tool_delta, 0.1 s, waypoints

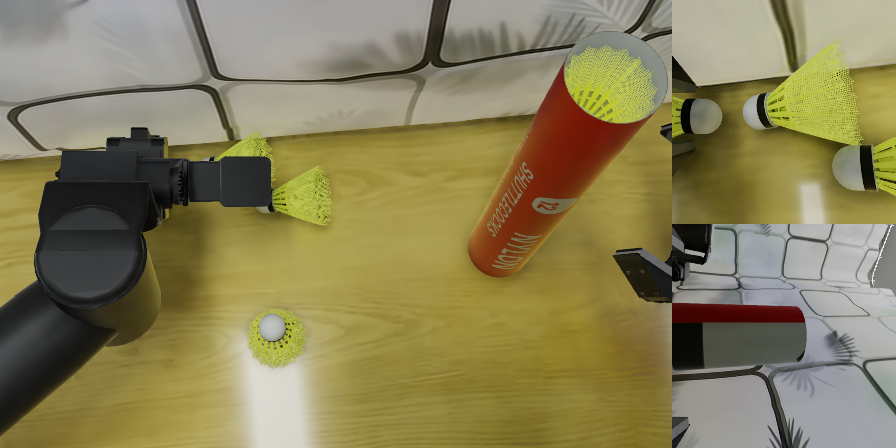R 229 567 221, -82 -43 38, 42 0 91, 106. L -203 813 323, -12 90 41, -1 41 -91, 37. Camera 844, 0 95 31, 100 0 0

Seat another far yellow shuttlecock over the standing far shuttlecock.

R500500501500500500499 L507502486501515491496
